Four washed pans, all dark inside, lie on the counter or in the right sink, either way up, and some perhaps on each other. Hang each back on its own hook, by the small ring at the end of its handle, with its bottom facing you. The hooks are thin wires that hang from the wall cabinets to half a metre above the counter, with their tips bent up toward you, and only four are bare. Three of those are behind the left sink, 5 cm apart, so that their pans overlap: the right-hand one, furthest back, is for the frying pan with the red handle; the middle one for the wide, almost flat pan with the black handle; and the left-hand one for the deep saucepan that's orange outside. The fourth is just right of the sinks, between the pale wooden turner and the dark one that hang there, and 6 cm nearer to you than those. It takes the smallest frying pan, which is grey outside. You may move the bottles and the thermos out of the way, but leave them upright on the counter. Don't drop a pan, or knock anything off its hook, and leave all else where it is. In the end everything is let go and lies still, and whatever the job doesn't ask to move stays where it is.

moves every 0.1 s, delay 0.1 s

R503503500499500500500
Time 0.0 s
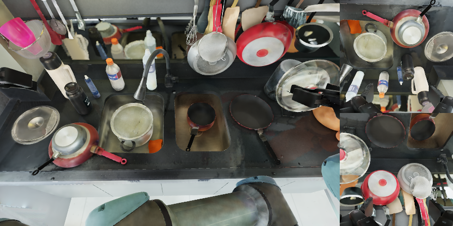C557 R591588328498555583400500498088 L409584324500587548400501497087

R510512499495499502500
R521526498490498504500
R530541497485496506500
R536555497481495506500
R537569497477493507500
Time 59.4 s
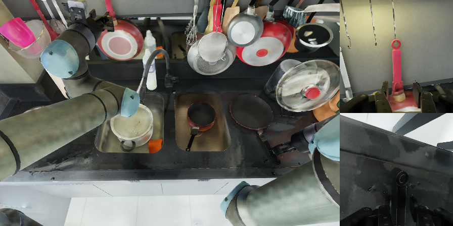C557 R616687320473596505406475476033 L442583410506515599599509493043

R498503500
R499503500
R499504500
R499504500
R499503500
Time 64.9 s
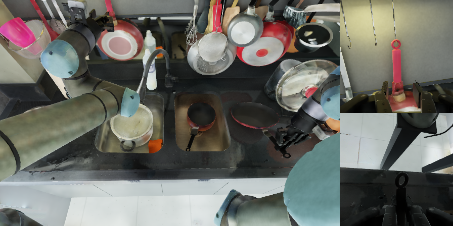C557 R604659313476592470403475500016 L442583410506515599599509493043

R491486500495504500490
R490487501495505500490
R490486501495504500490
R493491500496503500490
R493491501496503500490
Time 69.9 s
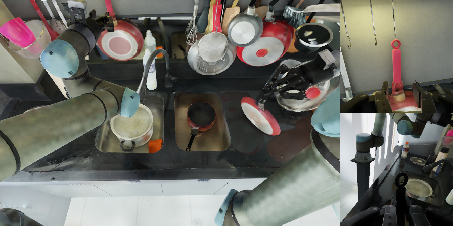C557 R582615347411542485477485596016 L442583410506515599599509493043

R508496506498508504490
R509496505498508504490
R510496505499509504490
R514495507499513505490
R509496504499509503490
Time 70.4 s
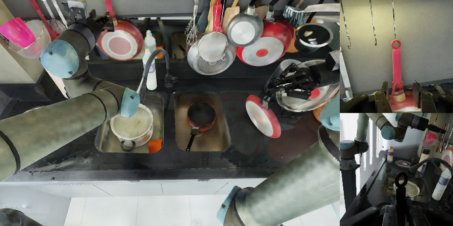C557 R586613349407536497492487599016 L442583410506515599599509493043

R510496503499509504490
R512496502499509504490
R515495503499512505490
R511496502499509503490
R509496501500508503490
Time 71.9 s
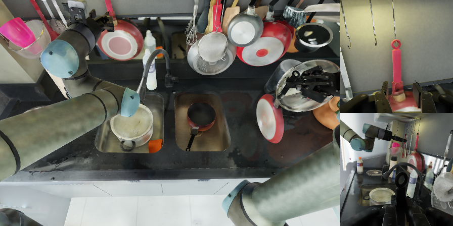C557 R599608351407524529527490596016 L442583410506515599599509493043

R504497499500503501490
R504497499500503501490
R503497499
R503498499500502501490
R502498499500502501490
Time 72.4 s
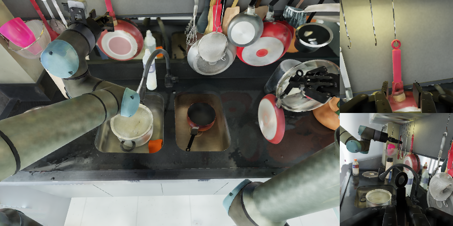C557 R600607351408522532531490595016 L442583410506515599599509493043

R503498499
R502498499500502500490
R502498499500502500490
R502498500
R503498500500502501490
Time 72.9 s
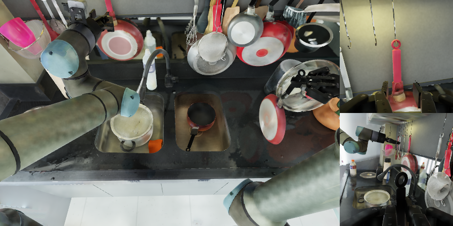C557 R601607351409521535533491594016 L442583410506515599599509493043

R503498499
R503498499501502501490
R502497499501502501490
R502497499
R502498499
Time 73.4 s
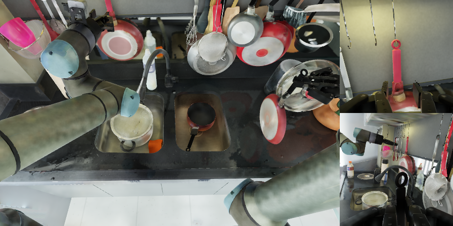C557 R602606350409520537536491593016 L442583410506515599599509493043

hold
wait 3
L514502503501503499500
L553506508502511498500
L609512511504523495500
L662520503505534493500
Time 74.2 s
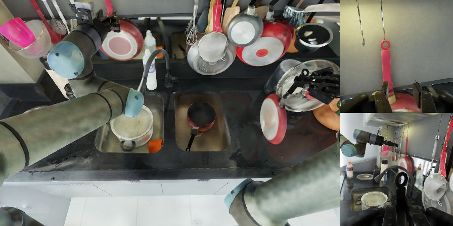C557 R603606350409519538537491593016 L453584412515513598598508484043

L616515498504524495500
L634521481504529494500
L663528457505536493500
L643526460504532494500
L635530441504532494500
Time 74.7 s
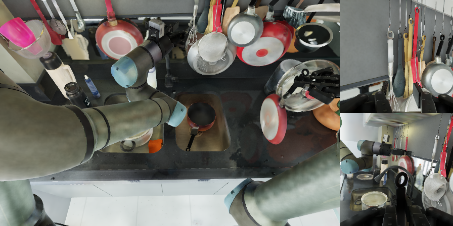C557 R603606350409519538537491593016 L522594404562502578578501438043

L642536415505537493500
L623533424504532495500
L597534419504528496500
L587535411503528495500
L575531422503524496500
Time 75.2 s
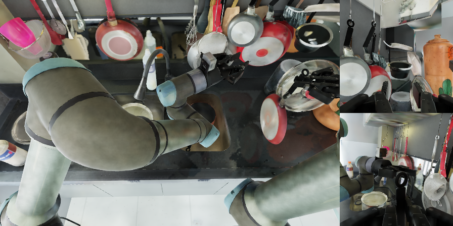C557 R603606350409519538537491593016 L575608371591491540540501408043

L547524441502517497500
L529516460502511498500
L524514466501509499500
L505504492
hold
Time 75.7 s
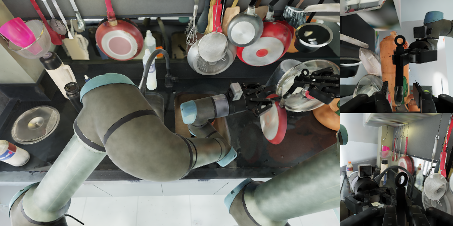C557 R603606350409519538537491593016 L594617347598487517517503402043

hold
hold
R500500501500502500490 L506498501
R500500501500503500490 L512497502
R500501501499504500490 L516496502
R500501500500504500490 L515499502
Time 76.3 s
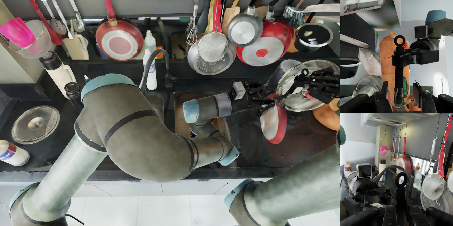C557 R603606350411520540539491592016 L597616348598487517517503402043

R500500500500504500490 L513499502
L512499503
R500500500500502500490 L511500502
L510500502
R500501500500502500490 L509501501
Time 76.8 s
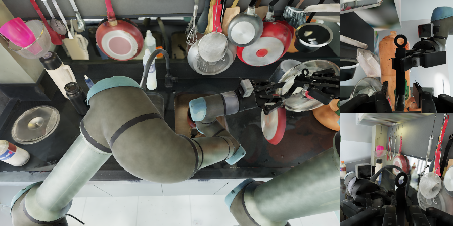C557 R603605350412520544543490590016 L602615349598487517517503402043

R500501501499502500490 L508501501
R500500500500503500490 L508501501
R500500500 L507501501
R500500500500502500490 L507501501
L506502501
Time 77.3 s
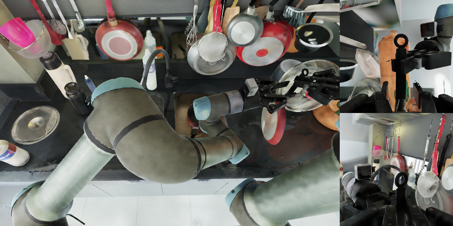C557 R603606350414520546545491589016 L606614349598487517517503402043

R500500500500502500490 L505502501
L505502501
L505501501
L505501501
R500500500500501500490 L504502501
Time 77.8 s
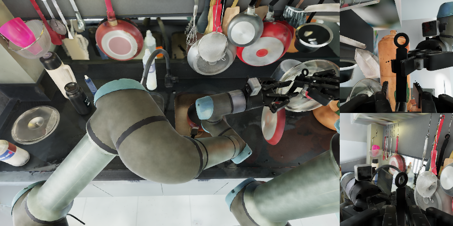C557 R603606350414520548547491588016 L608614350598487517517503402043

L503502500
L502502500
L503502500
L503501501
L504502501
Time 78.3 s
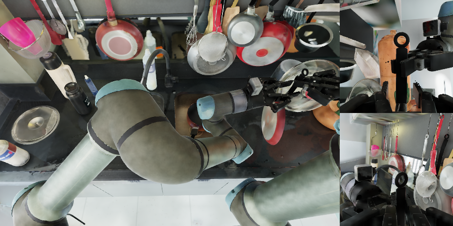C557 R603606350415520548547491588016 L609614350598487517517503402043

L503502501
L504502500
L503501500
L504502500
L503502501
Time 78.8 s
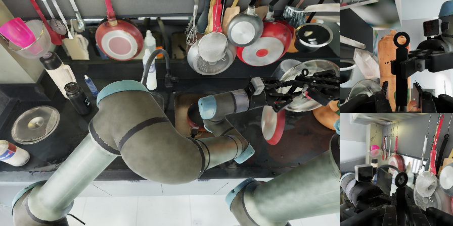C557 R603606350415520548548491587016 L610613350598487517517503402043

L503502501
L501502500499500500460
L501502500499500500460
L501502500500500500460
L501502500500500500477
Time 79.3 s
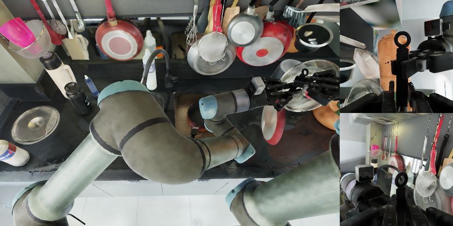C557 R603606350415520549548490587016 L610613350598487517517502402021

L500502501500499500481
L500502501499500500481
L500502501500500501481
hold
hold
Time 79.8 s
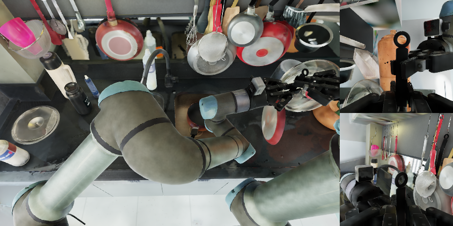C557 R603606351415520549548490587016 L611614350598486517517503402019

hold
hold
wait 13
R499500500500501500540
R499500500500501500540
R499500500500500500540
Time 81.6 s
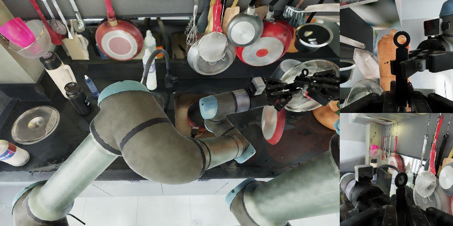C557 R602606350415520549548491587026 L611614350598487517517503402019

R501500501500500500533
R501500500500500500521
R500500500500500500509
hold
hold
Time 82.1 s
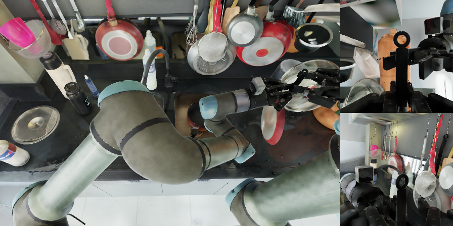C557 R603606350415520549548491587060 L611614350598487517517503402019

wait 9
L487501509497499502490
L455504530491498507490
L412507550483497512490
L383508555477497514490
L382509541476496512490
L414506522482497507490
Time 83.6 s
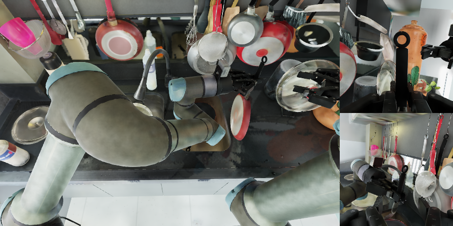C557 R603606350415520549548491587060 L578618367597506521522484404019

L459502508491498503490
L491499501
hold
hold
hold
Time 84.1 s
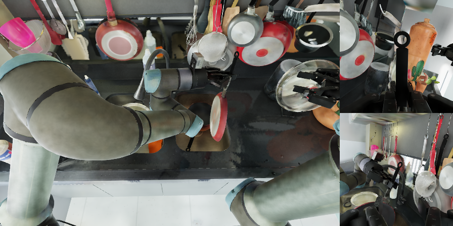C557 R603606350415520549548491587060 L563619370597513523525473407019

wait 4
L496495501
L484482503502497500490
L466462505505494500490
L448444506507490500490
L432433503508488501490
L419428497509486501490
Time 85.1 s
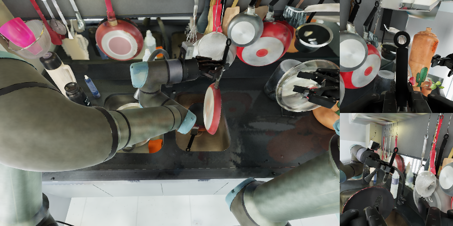C557 R603606350415520549548491587060 L549604372594512531533479408019

L408427489510485502490
L402431481511484502490
L400439473510484503490
L402450468510484503490
L409461464509485503490
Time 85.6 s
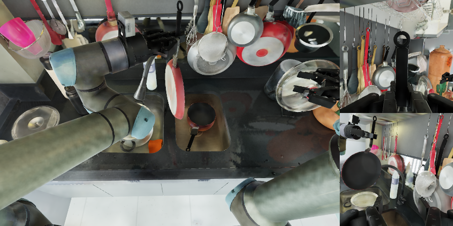C557 R603606350415520549548490587060 L506573364583508555555494417019

L419472465508486503490
L434481468506489503490
L450489475505491503490
L470495484503495502490
L487499493501497501490
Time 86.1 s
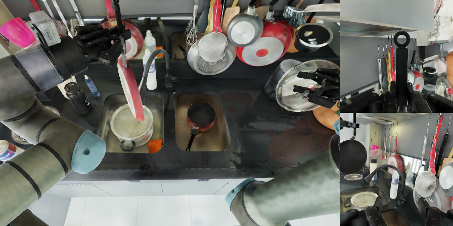C557 R603606350415520549548490587060 L475562349571505570570506429019

L497500499
hold
hold
hold
L498500507500499500490
L493500525500494500490
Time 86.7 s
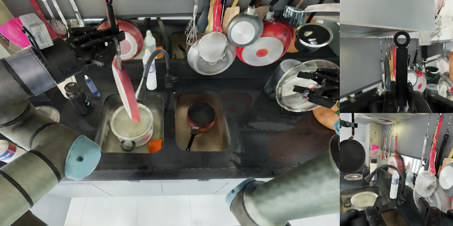C557 R603606350415520549548490587060 L473562348570505571571506430019

L484500550500486500490
L474502574500479500490
L463507589500474500490
L454513597500470500490
L446519598500468500490
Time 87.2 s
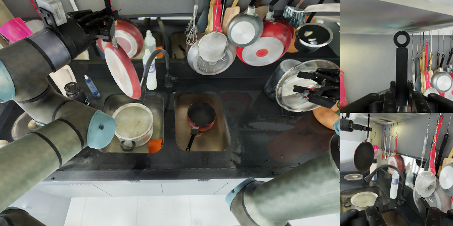C557 R603606350415520549548490587060 L462563377547505588588506452019

L440524593500468500490
L437529582501469500490
L440532568501471500490
L447531553501475500490
L457526537500481499490
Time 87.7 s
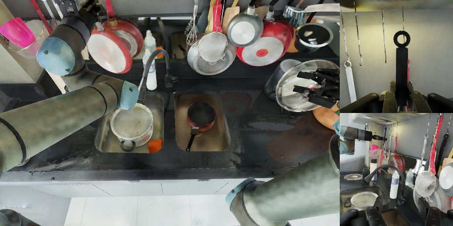C557 R603606350415520549548490587060 L435575415500504600600506500019

L472518521500488500490
L488508509500495500490
L497502503
hold
hold
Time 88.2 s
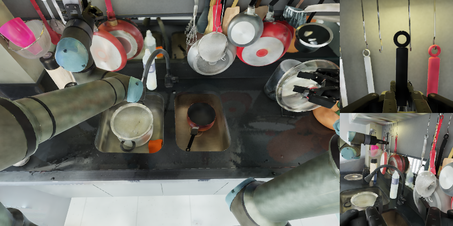C557 R603606350415520549548490587060 L426581422486504599599506514019

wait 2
L503503504
L507505507
L509506509
L509505508
L507504507
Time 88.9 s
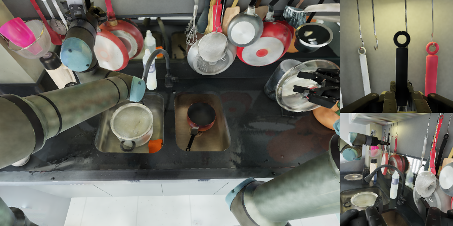C557 R603606350415520549548490587060 L428583425486504599599506514019

L505503508
L502502508
L501502508
L499502507
L500502507
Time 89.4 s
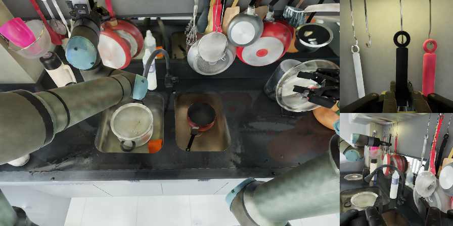C557 R603606350415520549548490587060 L430584429486504599599506514019

L500502506
L500502505
L499502505
L499501505
L500501504
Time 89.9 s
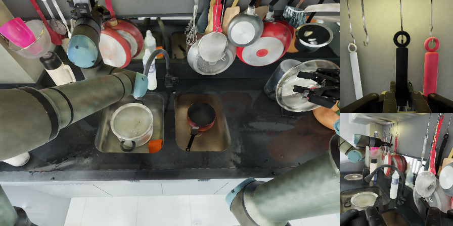C557 R603606350415520549548490587060 L429584431486504599599506514019

L500501503
L500501503
L500501503
L500502503
L500502502
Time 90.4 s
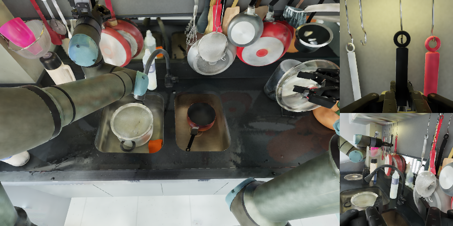C557 R603606350415520549548490587060 L429585432486504599599506514019

L500502502
L500501502
L500502502
L499502501
L500502500
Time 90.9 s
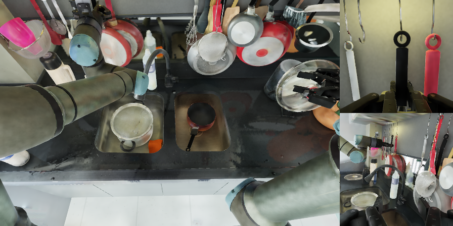C557 R603606350415520549548490587060 L429586433486504599599506514019

L500503499
L500504499
L500504499
L500503500
hold
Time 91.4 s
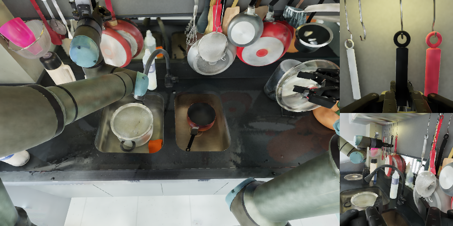C557 R603606350415520549548490587060 L429586433486504599599506514019

hold
hold
hold
L500501500500499500517
L500500500500499500517
L501500500500499500517
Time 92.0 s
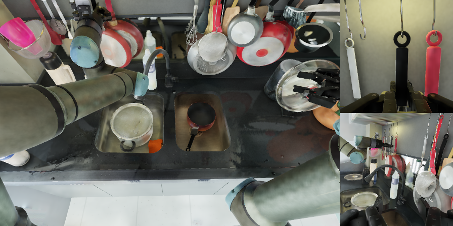C557 R603606350415520549548490587060 L429587433485504599599506514024

L501500500500500500507
hold
hold
hold
hold
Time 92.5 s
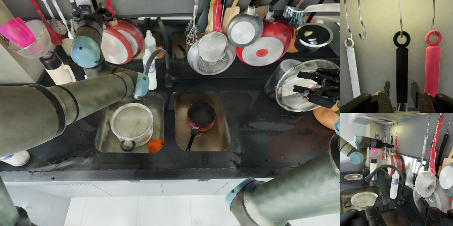C557 R603606350415520549548490587060 L429587433485504599599506515036

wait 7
L504497487
L509491456
L511487428
L507488433
L503494464
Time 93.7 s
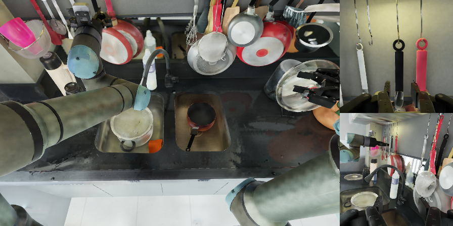C557 R603606350415520549548490587060 L432584416485504599599506515036

L501498490
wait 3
R498502500
R494507500499497499500
R488515500497494497500
R482523499496490495500
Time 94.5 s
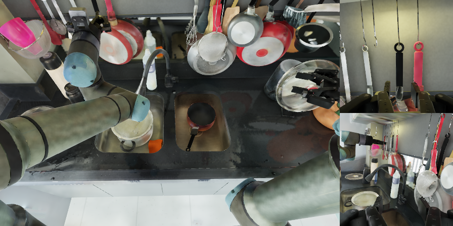C557 R601607350414521547546491588060 L433583411485504599599506515036

R477531498495487494500
R474539497494484492500
R471545497492483490500
R470551497492482487500
R470556497492481485500
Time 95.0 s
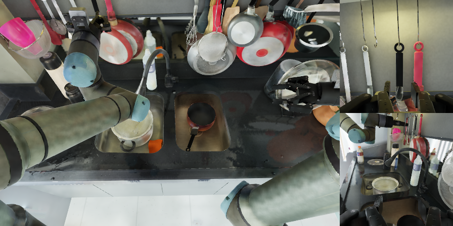C557 R590624349410536524524495597060 L433583411485504599599506515036

R472560497492480482500
R473562498492481480500
R475563501493482478500
R477564504494483477500
R479562507496484476500
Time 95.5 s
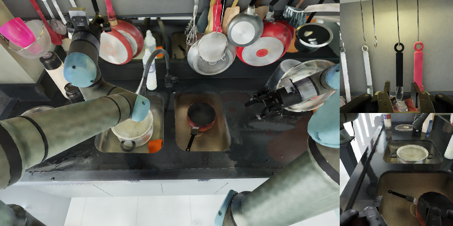C557 R578652349423563492493505600060 L433583411485504599599506515036

R480559510498486475500
R481555514500489474500
R481550518502491475500
R481544520504492476500
R480538521507494477500
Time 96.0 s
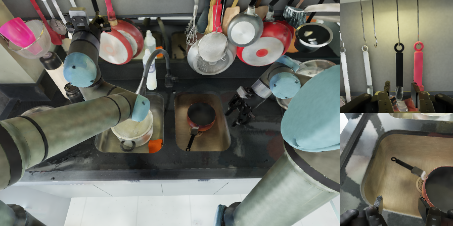C557 R568679356461590479476512596060 L433583411485504599599506515036

R480533521508495479500
R479527521509497481500
R479521520509498484500
R480516517510499486500
R482512515509499489500
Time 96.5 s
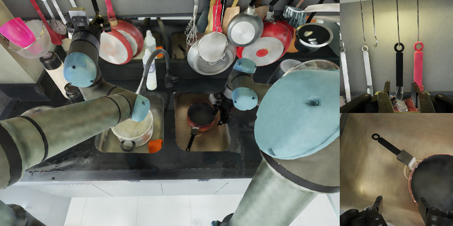C557 R559691365488599490474507596060 L433583411485504599599506515036

R485509512507500491500
R488506509505500494500
R493504504503500496500
R497502501
hold
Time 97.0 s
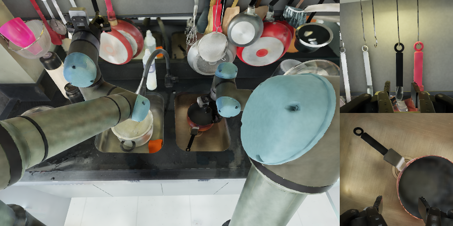C557 R554694369500600499474501597060 L433583411485504599599506515036

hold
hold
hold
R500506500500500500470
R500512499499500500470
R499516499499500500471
